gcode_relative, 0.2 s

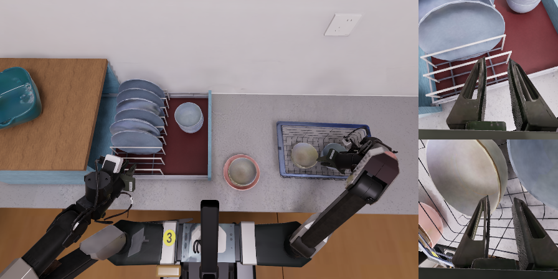R 304 -459 84, 25 43 -87, -43 -76 -49, 20. L 222 253 271, 80 -24 -55, -29 -96 0, 20. Camera 5 -1 1025, 38 0 -92, 1 -100 1

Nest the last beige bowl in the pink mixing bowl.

T1 G91 G1 X-0.3 Y-0.3 Z0.9 A0.0 B0.0 C0.0 S20.4
T2 G91 G1 X0.0 Y0.0 Z0.0 A0.0 B0.0 C0.0 S20.3
